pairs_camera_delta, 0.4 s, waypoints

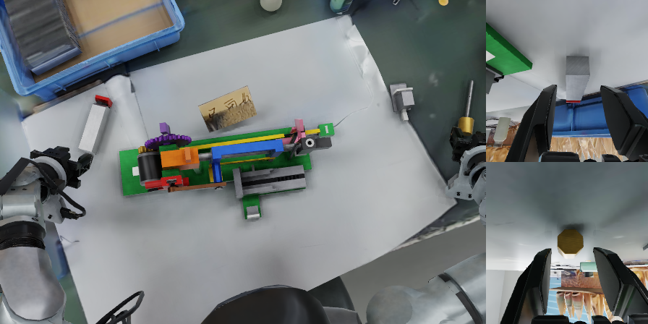R 410 -54 818, 16 -55 82, -97 -22 4, 38. L -292 -14 786, 13 -35 93, -97 -24 4, 40. Camera 824, 0 -18 -98

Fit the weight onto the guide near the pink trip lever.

R: position x=+5 y=-12 z=+18 rotation rx=+0.0 ry=+0.1 rz=+0.6 grip=+1 | L: position x=+0 y=+0 z=+0 rotation rx=+0.1 ry=+0.0 rz=-0.1 grip=+1
